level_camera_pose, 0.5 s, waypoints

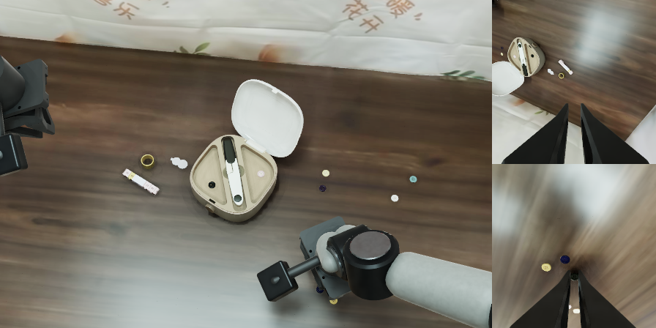R 122 1103 333, 0 100 1, -40 -1 92, 9. L -259 887 462, 29 96 -3, -95 28 -16, 14. Camera 1118, 0 91 42, 100 0 0
R531776333500600501460499592009 L435722366529596497405528484014

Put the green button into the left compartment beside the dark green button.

R513763347497600506460493592005 L435722366529596497405528484015
